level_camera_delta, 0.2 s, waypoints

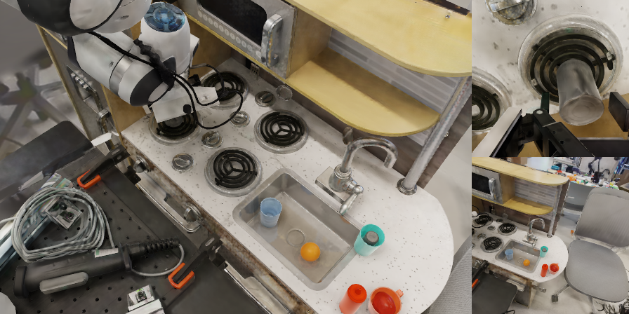R -154 788 701, -11 96 25, -92 0 -39, 64. Camera 856, 0 82 58, 100 0 0

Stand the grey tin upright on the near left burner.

R500457492500500500499
